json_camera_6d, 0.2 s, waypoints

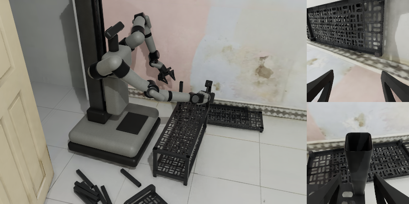R 367 -42 2059, 31 -12 94, 94 21 -28, 45. L 129 -158 2300, 56 77 32, -78 34 53, 66. Camera 1451, 0 -83 -56
{"right": {"position": [0.367, -0.042, 2.059], "rotation": [0.162, -0.970, -0.180, 0.938, 0.208, -0.276], "gripper": 0.045}, "left": {"position": [0.129, -0.158, 2.300], "rotation": [-0.294, 0.544, -0.786, -0.776, 0.344, 0.528], "gripper": 0.066}}

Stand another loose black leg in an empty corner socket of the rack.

{"right": {"position": [0.367, -0.042, 2.059], "rotation": [0.162, -0.970, -0.179, 0.938, 0.208, -0.276], "gripper": 0.045}, "left": {"position": [0.129, -0.158, 2.300], "rotation": [-0.294, 0.544, -0.786, -0.777, 0.343, 0.528], "gripper": 0.066}}
